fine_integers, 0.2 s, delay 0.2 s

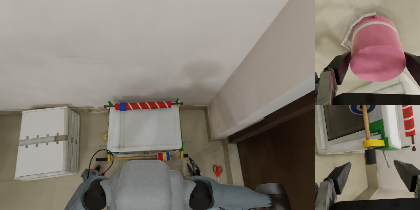R 160 -260 291, 85 37 -38, 43 -6 90, 75. L 95 441 69, 13 22 -97, -85 53 1, 80. Camera 65 -25 1568, 37 -1 -93, 0 -100 2
16035,-25973,29071,14468,17432,13572,7540,9533,44075,6890,-14161,25415,1935,7955

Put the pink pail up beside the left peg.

16756,-25343,29879,16175,17346,14399,10095,10472,44430,12343,-14502,25197,1197,3880
